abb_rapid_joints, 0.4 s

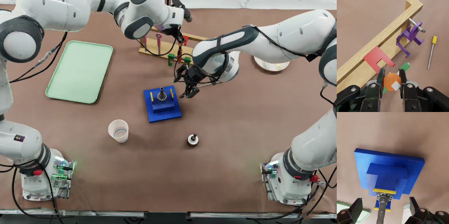R joints 14 15 36 -134 62 156 59, 325 -45 134, -14 58 -80, -93 -36 -10, 77. L joints -14 32 -39 -100 26 156 -3, 527 -57 248, 27 -45 -85, -86 -52 0, 22. Camera -262 6 1100, 44 -1 -90, 1 -100 2
T_ROB_R: MoveAbsJ [14.0,14.7,35.6,-133.6,62.0,156.5,59.0], vmax, fine, tool0;
T_ROB_R: g_MoveTo 77.4;
T_ROB_L: MoveAbsJ [-13.6,32.2,-38.6,-99.5,26.3,155.7,-3.3], vmax, fine, tool0;
T_ROB_L: g_MoveTo 21.7;

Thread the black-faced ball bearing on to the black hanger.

T_ROB_R: MoveAbsJ [19.6,28.4,36.9,-124.5,68.1,165.8,63.1], vmax, fine, tool0;
T_ROB_R: g_MoveTo 77.8;
T_ROB_L: MoveAbsJ [-15.1,33.0,-37.7,-98.3,27.0,154.9,-4.0], vmax, fine, tool0;
T_ROB_L: g_MoveTo 0.3;
